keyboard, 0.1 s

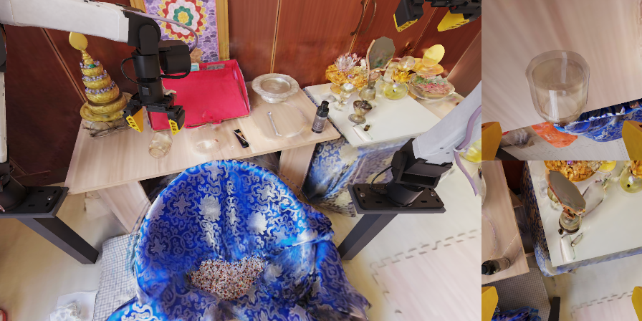R 428 194 603, -2 88 47, 100 0 4, 94. L -221 417 486, -5 98 -22, 99 2 -11, 86. Camera 500, 1 75 67, 100 -1 0

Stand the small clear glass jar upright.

L> a1 s5 i4 x1
